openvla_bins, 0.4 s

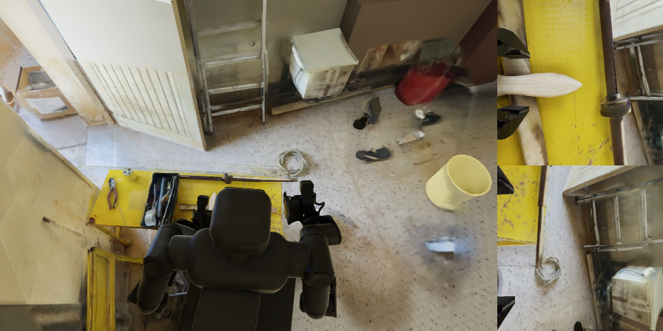R 217 118 1223, -7 -41 91, 100 -6 5, 105. L -204 228 1418, 13 -24 96, 98 18 -9, 58. Camera 1370, 1 -51 -86

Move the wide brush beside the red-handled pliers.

128 128 128 128 128 128 255 128 128 128 128 128 128 129
